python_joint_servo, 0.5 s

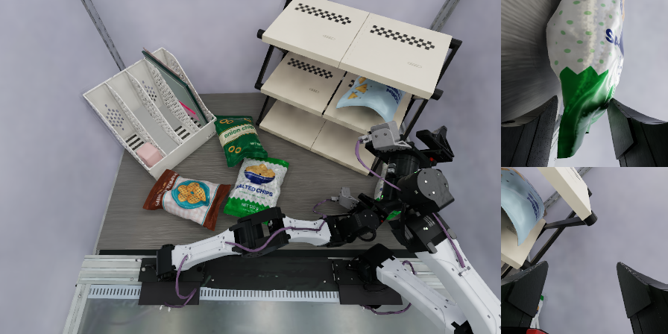R joints 30 35 45 5 50 -63, 246 -338 406, 92 -35 15, -33 -54 78, 86. L joints -80 156 117 21 -28 -104, 183 -392 64, 62 -74 -28, 26 -15 96, 57. Camera -126 32 914, 49 3 -87, 1 -100 -2
right.servo_j([0.529, 0.609, 0.779, 0.089, 0.878, -1.100])
right.gripper.move(0.086)
left.servo_j([-1.397, 2.731, 2.036, 0.370, -0.489, -1.821])
left.gripper.move(0.057)

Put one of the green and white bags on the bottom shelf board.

left.servo_j([-1.322, 2.569, 1.703, 0.557, -0.230, -1.735])
left.gripper.move(0.016)
